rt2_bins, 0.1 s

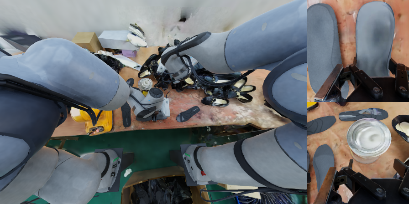R 549 -45 143, 16 59 -79, 97 -25 0, 88. L 298 -24 14, -1 0 -100, -100 3 1, 67. Camera 66 6 701, 47 -4 -88, -5 -100 2

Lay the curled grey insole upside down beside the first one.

0 128 128 128 128 128 128 1 128 128 128 128 128 128 134
